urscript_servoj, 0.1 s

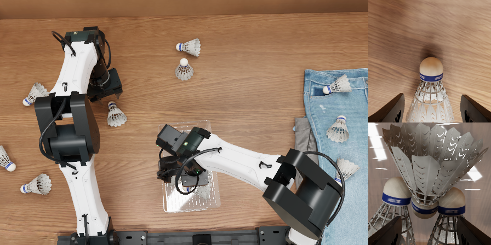R joints 55 108 69 -51 -4 -39, 182 20 49, -7 3 -100, 100 5 -7, 46. L joints 3 135 112 -76 2 -18, 417 263 63, -15 -4 -99, 34 -94 -2, 48. Camera 18 42 939, 34 0 -94, -3 -100 -1
servoj([0.9586, 1.8929, 1.2002, -0.8971, -0.0745, -0.6832]) # right
rq_move(127) # right
servoj([0.0604, 2.3551, 1.9511, -1.3274, 0.0274, -0.3076]) # left
rq_move(120) # left

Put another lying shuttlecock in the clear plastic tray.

servoj([0.9111, 1.7264, 1.2835, -1.0835, -0.0646, -0.6093]) # right
rq_move(126) # right
servoj([0.0558, 2.3491, 1.8376, -1.2144, 0.0308, -0.3100]) # left
rq_move(117) # left
